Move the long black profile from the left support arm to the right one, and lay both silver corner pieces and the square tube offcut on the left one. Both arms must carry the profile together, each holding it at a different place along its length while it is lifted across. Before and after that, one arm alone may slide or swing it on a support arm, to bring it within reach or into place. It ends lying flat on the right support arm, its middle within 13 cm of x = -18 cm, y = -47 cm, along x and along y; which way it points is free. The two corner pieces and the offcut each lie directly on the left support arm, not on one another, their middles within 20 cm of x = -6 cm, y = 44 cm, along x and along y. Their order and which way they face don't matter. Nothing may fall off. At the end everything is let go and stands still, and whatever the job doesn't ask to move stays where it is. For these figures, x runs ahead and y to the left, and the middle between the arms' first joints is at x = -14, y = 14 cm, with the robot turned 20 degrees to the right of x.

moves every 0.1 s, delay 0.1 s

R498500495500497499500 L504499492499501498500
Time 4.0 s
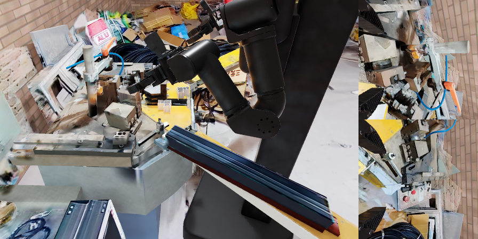C537 R510615587418557506508501600106e622606542 L459615457426555538547502588105e563606393

R496499489501494498500 L508498485497503497500
R493498483502490496500 L509495474496503496500e493494485
R492498478502488495500 L513495469495504495500e490492481
R491497477502487496500 L510494461494503495500
R491498477501487496500 L512494464494504495500
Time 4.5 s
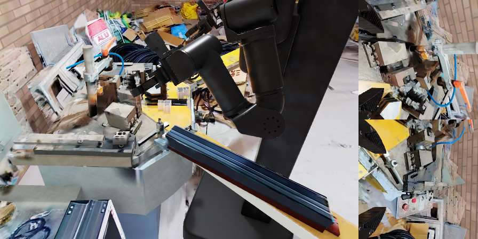C537 R508615580421562496494498600106e621604552 L466614448435564541554502584105e561603387

R491498478502488495500 L510496461493503495500e498467455
R491498478502488495500 L513498463494503494500e503464458
R491497477502487495500 L514498463494503493500
R492498478502487495500 L517498465494504493500
R492499478502487495500 L516497466494504494500e516466475
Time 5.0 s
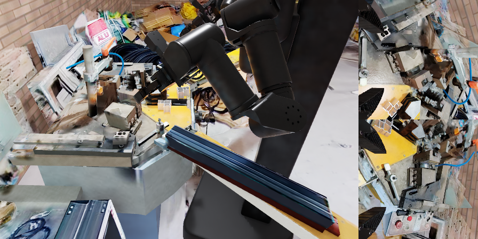C537 R503614568431569480469497595106e615599569 L475612430448575540563502578105e562587368

R493499478503488495500 L518498466493503495500e521464478
R493499478503488495500 L520499467494503494500
R494499477502487495500 L521499469494503494500
R494500478503488495500 L521499470494503494500e532455487
R495500478503488495500 L523500471494503494500e537447489
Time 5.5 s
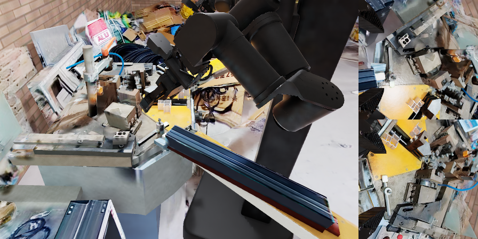C537 R501614558442576471451496587106e605593581 L483611416457583536567502574105e571572360

R495500477503488495500 L526502469494502494500
R496500478504488495500 L527502471494502494500
R497500477504488495500e472477521 L527502473494502493500e533451506
R497501477504488495500 L527502474495502493500e531450509
R496500482505489495500 L529503472495501494500
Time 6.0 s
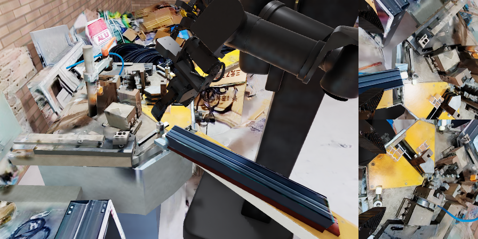C537 R499614545457582464433497574106e592583591 L496611403468590531572502570105e588549360

R499502478505489495500 L530503474495500494500
R500502479506490495500e465464516 L531503478496500494500
R500502480507490495500e463465511 L530503479496500495500
R499501483507490496500 L532505480496500494500e521463524
R503503479507490496500 L532505481497500494500e517462525
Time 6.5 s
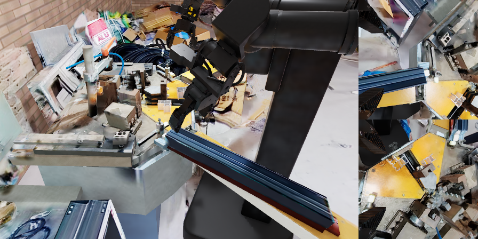C537 R500616534472589465420498560106e575569597 L510612391476594524573501569105e603532370

R506505478507491496500 L533505480496499494500
R506505481506492497500 L534506482496498495500
R507506481505493497500 L534506485497498495500
R509506479504493497500e473484492 L534506486498498495500e508470528
R508506479504493498500 L534506486498497496500e503465528
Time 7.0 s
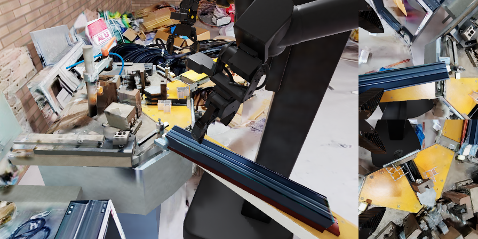C537 R504619522483594471411499546106e558559595 L527614381484597517572500569105e609513385

R509506480504494498500 L536506485497497496500
R511506479502494498500 L537506487497497496500
R510506481502495498500 L542507486497496493500e461439514
R513507480501495498500e484491491 L542507486497496494500
R512507480501495499500e485489492 L539507487498497495500
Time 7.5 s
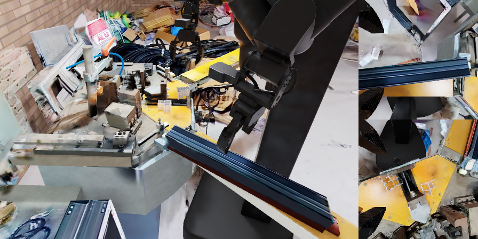C537 R509622512488595473407499538106e549556590 L542617375488599511569500572105e601491394

R512507482501496499500 L537506487498496496500e483482506
R513506480501496499500 L535506487497496496500e483484504
R513506480500496499500e486490491 L538506488497497495500
R513506479500496499500e488486493 L536506489497497496500
R514507483500496500500 L535506488497496497500e488492497
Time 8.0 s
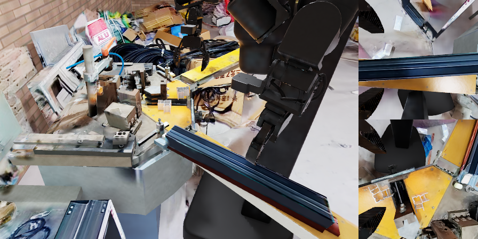C537 R515625501491596473405500531106e541552585 L561620368495600505566500575105e595484396

R515507481499496500500 L534506488498497497500e482491492
R516507481499497500500e490492492 L537508488500498498500
R517507479499497499500e489490491 L534511487500497500500
R515507483500496500500 L530517488503497504500e503514481
R515506482499496500500 L526520489506498508500e503520472
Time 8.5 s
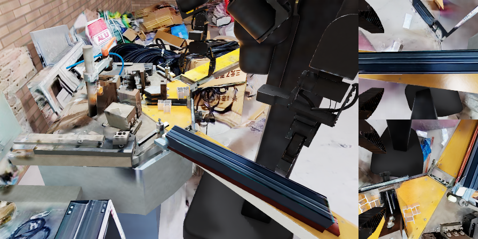C537 R521628492492595471404500527106e537550582 L576624362495600504563500578105e594485394

R517506481498497500500 L527524488509498510500
R517506481498498499500 L522526488510498512500
R512505488e495499494 L512518492506499508500e506528477
R511505488499498500500e494500493 L507512495503499505500e494517477
R511505486499497501500 L506509499504500504500
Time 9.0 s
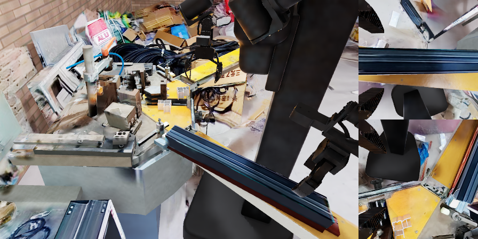C537 R527630483492594468403500523106e533552577 L584634357477596517562501578105e599500381

R514505485498497500500 L508509497504499504500
R511504488 L504508498503500504500
R509503490499498499500 L503507498502500503500e496513487
R508503491 L503506499502500502500e493509486
R505503494 L504505499502500501500
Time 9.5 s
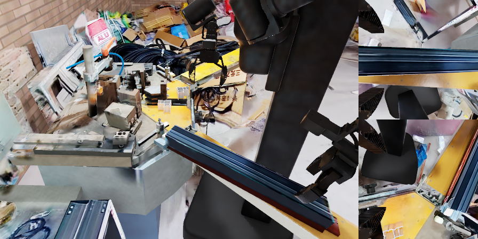C537 R532632477493594465402500520106e531554573 L586638356471593522562501578105e600507376

R506502495 L503504499502499501500
R506502495499499500500 L502503500502500502500
R505502494 L502503500
R506502494 L502504499501500501500e497507494
R505502496 L502503500e495505493
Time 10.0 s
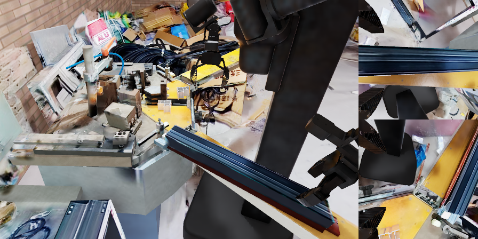C537 R533633475493593464402500519106e530556572 L587639355469592524562501579105e600510374

R503502499 L502502500
hold
hold
hold
L500503500
L499507500
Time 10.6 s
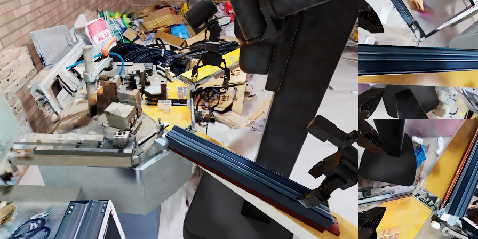C537 R534633474493593464402500519106e530556571 L587640355468592524562500579105e599512373

L500515500
L501520501
L500519501
L500515500
L500512500
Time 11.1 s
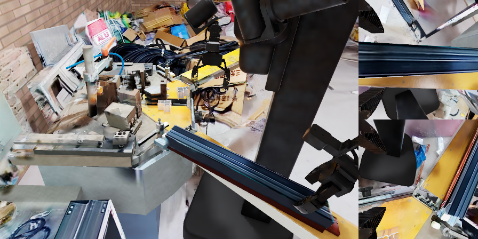C537 R534633474493593464402500519106e530556571 L587647355468592524562500579105e600517371

L500510500500499500500
L500508500
L501508500
L501508500
L501508500
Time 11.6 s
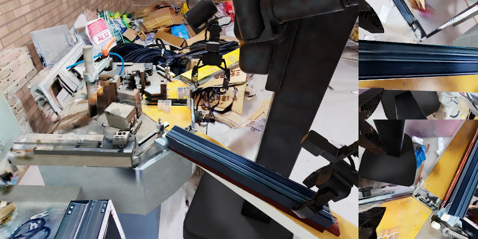C537 R534633474493593464402500519106e530556571 L587652355468592524561500579105e601521371

L501506500
L500503500
hold
hold
hold
L501500500500500500460
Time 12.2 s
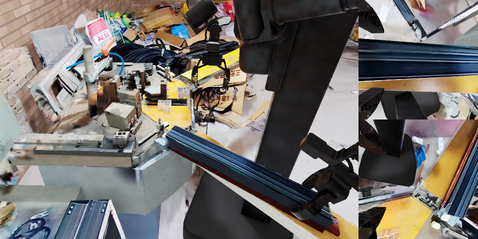C537 R534633474493593464402500519106e530556571 L587653355468592524561500579105e602522371

L501500500500500500460
L500500500500500500460
L500500500500500500465
L500500500500500500481
L500500500500500500481
